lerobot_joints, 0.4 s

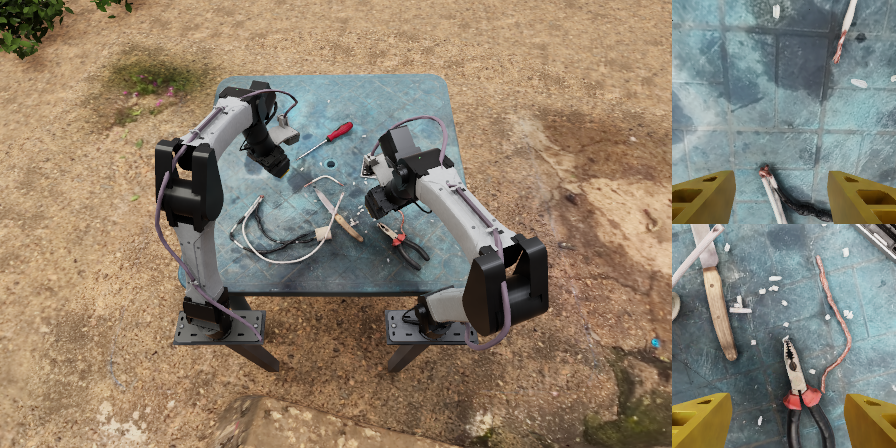R joints 20 74 59 -55 -2 -9, 261 -149 148, 30 15 -94, 49 -87 2, 56. L joints -13 119 101 -68 6 29, 402 141 102, 5 -12 -99, -67 -74 5, 47. Camera -192 -46 885, 47 2 -88, 0 -100 -2
{"right_j1.pos": 19.8, "right_j2.pos": 73.9, "right_j3.pos": 58.9, "right_j4.pos": -55.5, "right_j5.pos": -1.7, "right_j6.pos": -9.2, "right_grip.pos": 59, "left_j1.pos": -13.0, "left_j2.pos": 118.6, "left_j3.pos": 100.8, "left_j4.pos": -68.0, "left_j5.pos": 6.4, "left_j6.pos": 29.0, "left_grip.pos": 50}

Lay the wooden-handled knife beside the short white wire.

{"right_j1.pos": 27.6, "right_j2.pos": 80.3, "right_j3.pos": 52.8, "right_j4.pos": -45.9, "right_j5.pos": -1.0, "right_j6.pos": -8.7, "right_grip.pos": 49, "left_j1.pos": -3.6, "left_j2.pos": 109.3, "left_j3.pos": 96.4, "left_j4.pos": -69.2, "left_j5.pos": 4.6, "left_j6.pos": 27.1, "left_grip.pos": 57}
